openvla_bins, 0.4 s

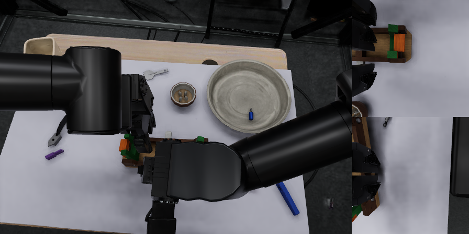R -47 139 699, -15 22 96, -99 -10 -13, 5. L -67 51 710, 14 42 90, 9 -91 41, 25. Camera 759, 0 -41 -91

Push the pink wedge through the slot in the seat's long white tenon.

128 129 128 127 128 129 11 129 113 125 128 128 128 78
